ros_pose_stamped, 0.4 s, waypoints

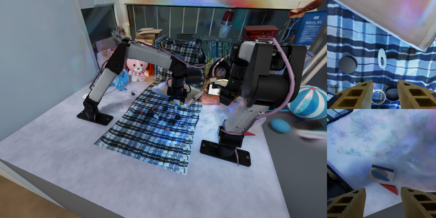R 182 -320 132, -1 -1 -100, 88 -48 0, 43. L 193 -72 62, 20 3 -98, 17 -99 0, 30. Camera -417 -215 532, 73 26 -63, 33 -94 -1
right_pose: {position: {x: 0.1818, y: -0.3202, z: 0.1323}, orientation: {x: 0.860, y: 0.510, z: -0.005, w: 0.003}}
right_gripper: {position: 0.0432}
left_pose: {position: {x: 0.1934, y: -0.0720, z: 0.0616}, orientation: {x: -0.991, y: -0.085, z: -0.104, w: 0.007}}
left_gripper: {position: 0.0298}

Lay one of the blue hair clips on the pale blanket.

right_gripper: {position: 0.0435}
left_pose: {position: {x: 0.2074, y: -0.0677, z: 0.0140}, orientation: {x: -0.989, y: -0.104, z: -0.102, w: 0.012}}
left_gripper: {position: 0.0293}
